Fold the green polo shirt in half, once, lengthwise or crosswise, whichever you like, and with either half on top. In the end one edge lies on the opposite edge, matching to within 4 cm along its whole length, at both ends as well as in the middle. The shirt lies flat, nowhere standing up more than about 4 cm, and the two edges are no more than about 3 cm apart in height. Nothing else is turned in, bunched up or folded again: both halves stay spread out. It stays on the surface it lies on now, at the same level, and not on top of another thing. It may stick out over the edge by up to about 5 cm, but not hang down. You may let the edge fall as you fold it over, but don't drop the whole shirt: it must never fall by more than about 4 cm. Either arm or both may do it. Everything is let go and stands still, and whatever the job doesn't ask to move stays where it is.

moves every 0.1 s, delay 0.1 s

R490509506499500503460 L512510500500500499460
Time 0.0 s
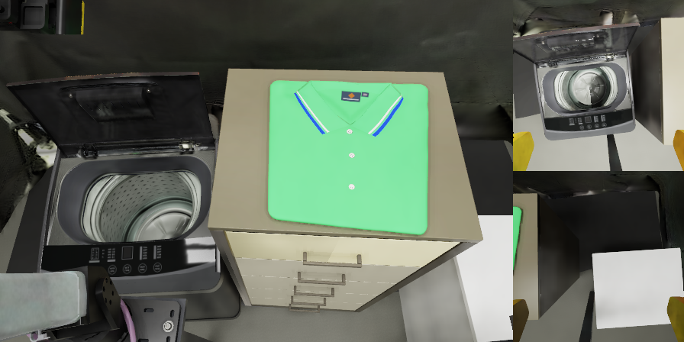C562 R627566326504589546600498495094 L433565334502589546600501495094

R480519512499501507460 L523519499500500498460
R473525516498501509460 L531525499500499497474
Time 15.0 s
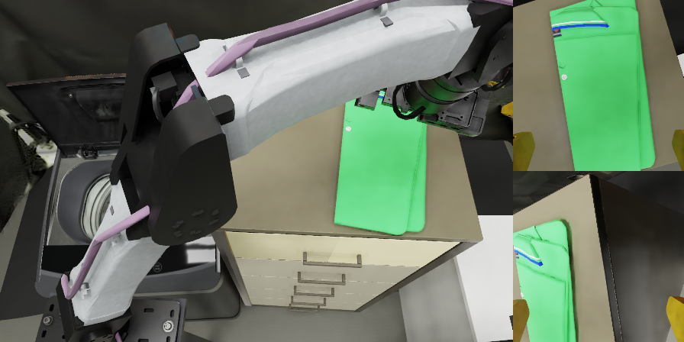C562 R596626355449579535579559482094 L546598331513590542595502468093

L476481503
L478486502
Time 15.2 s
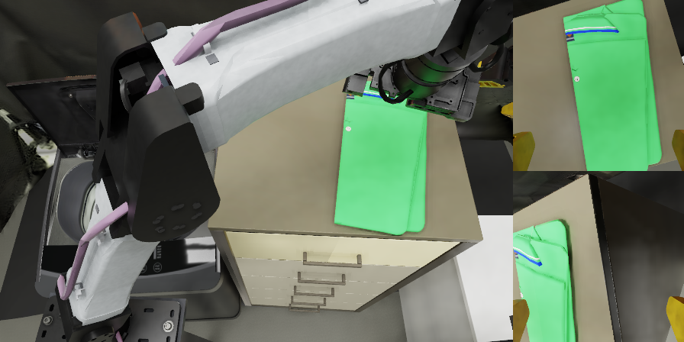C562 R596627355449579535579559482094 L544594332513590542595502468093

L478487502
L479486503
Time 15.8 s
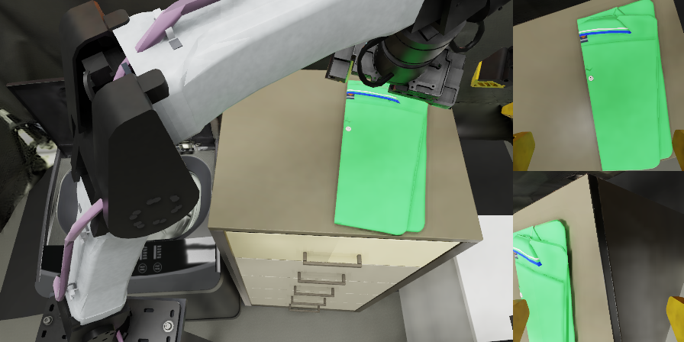C562 R596627355449579535579558482094 L538591334512590541594502467093

L485488501
L486489500
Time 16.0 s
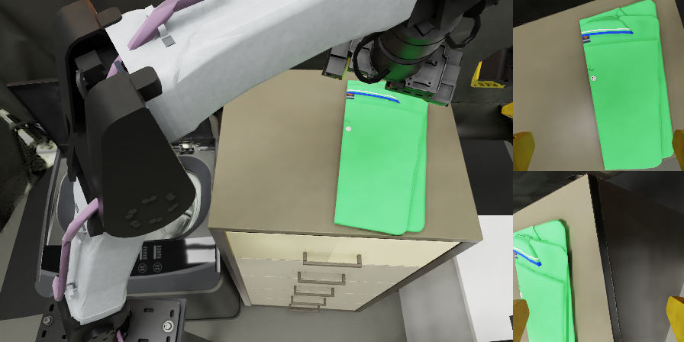C562 R596627355449579535579558482094 L537591334512590541594503467093

L488491499
L490492498
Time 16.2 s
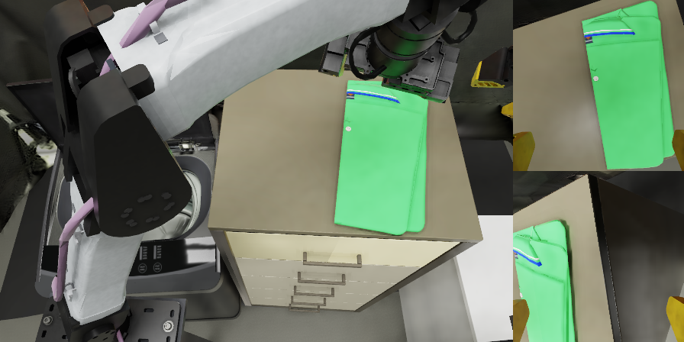C562 R596626355449579535579559482094 L536590335512590541594503467093

L492493498
L492493498
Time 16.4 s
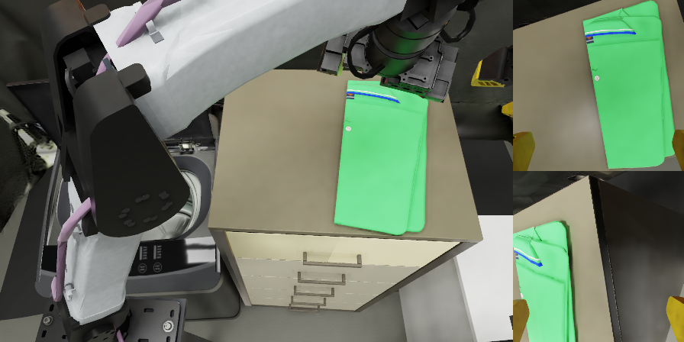C562 R596626355449579535579559482094 L536590334512590541594503467093

L492493498
L493493499
L494493499
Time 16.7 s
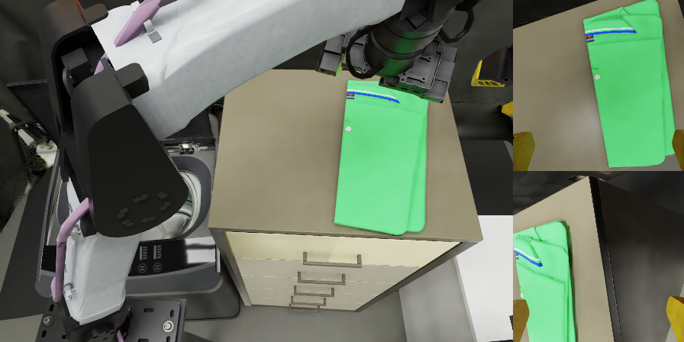C562 R596626355449579535579559482094 L535589334512591541594502467093

L496495499
L498499499
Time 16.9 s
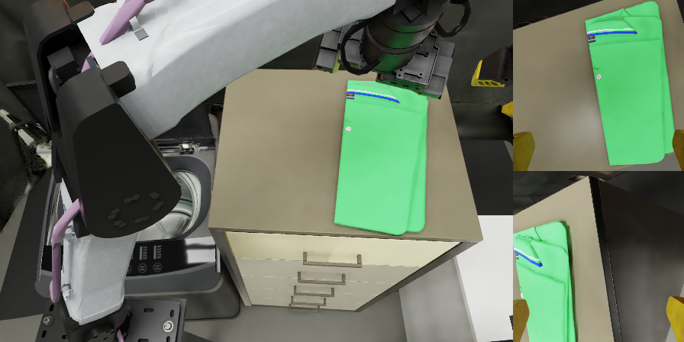C562 R596626355449579535579559482094 L534588334513590541594501467093

L500502499
L501503500
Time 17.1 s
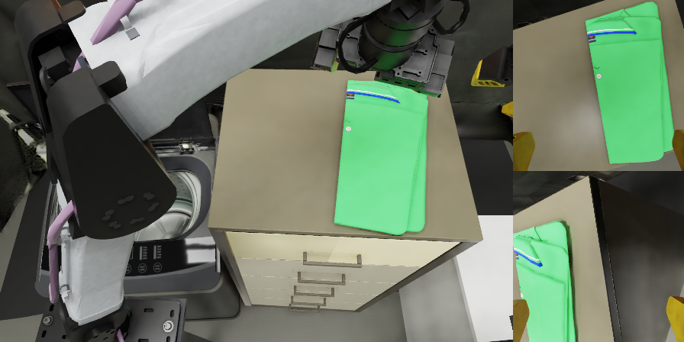C562 R596626355449579535579559482094 L534588334513590541594501467093

L501502500
L500502500
L500502500
L500502500
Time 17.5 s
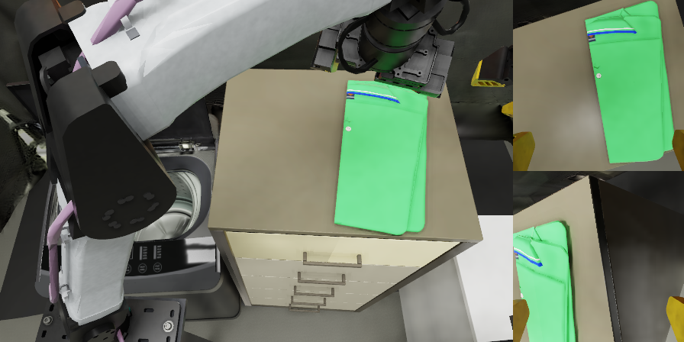C562 R596626355449579535579559482094 L534588334513591540594501467093

hold
hold
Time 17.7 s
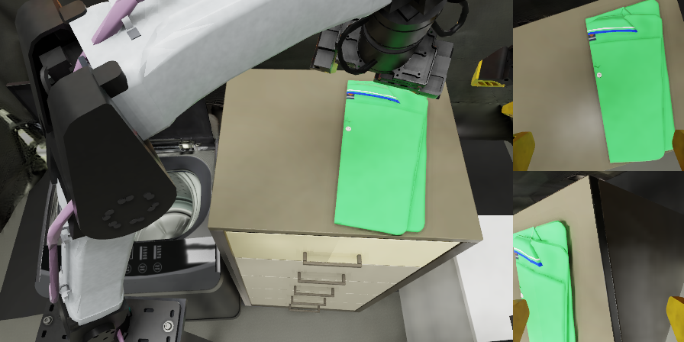C562 R596626355449579535579559482094 L534588334513591540594501467093

hold
hold
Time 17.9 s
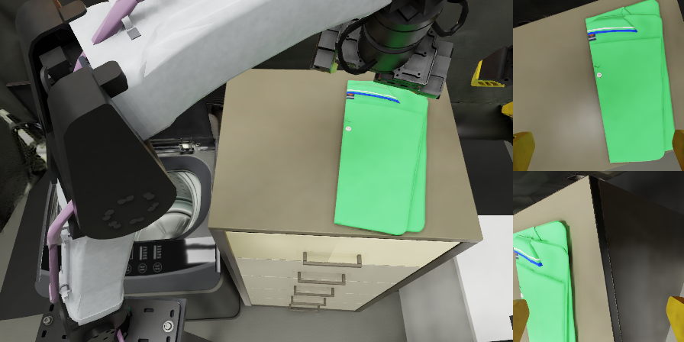C562 R596626355449579535579559482094 L534588334513591540594501467093

hold
hold
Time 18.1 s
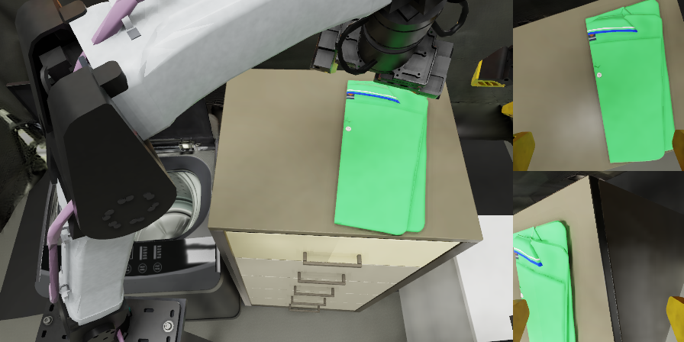C562 R596626355449579535579559482094 L534588334513591540594501467093

hold
hold
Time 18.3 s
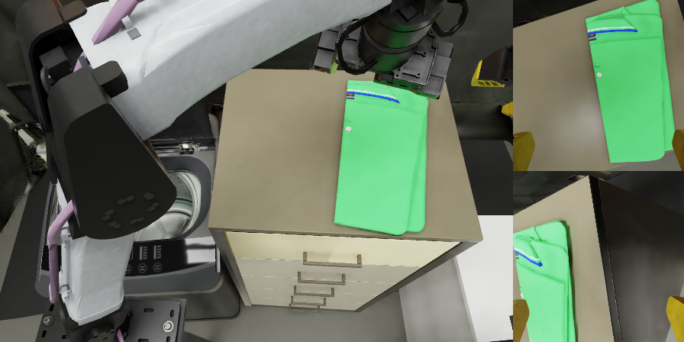C562 R596626355449579535579559482094 L534588334513591540594501467093

hold
hold
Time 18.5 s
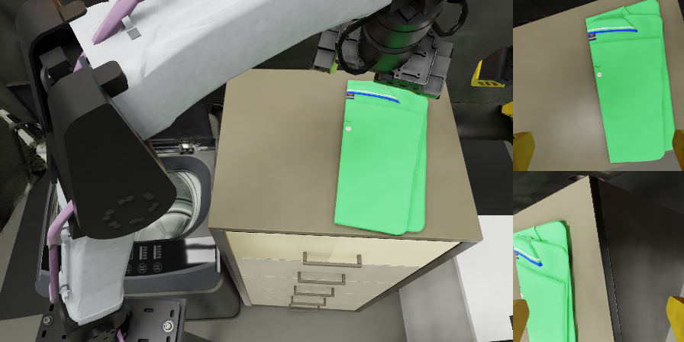C562 R596626355449579535579559482094 L534588334513591540594501467093

hold
hold
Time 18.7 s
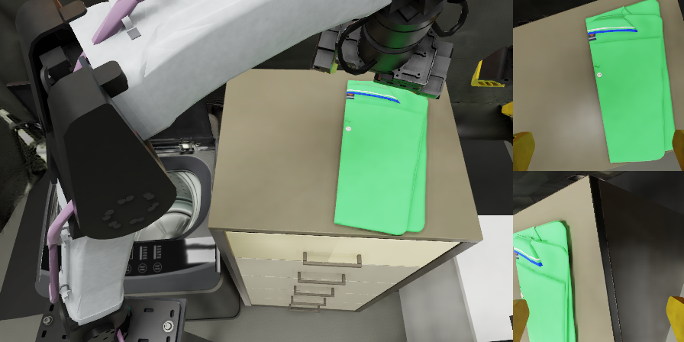C562 R596626355449579535579559482094 L534588334513591540594501467093

done
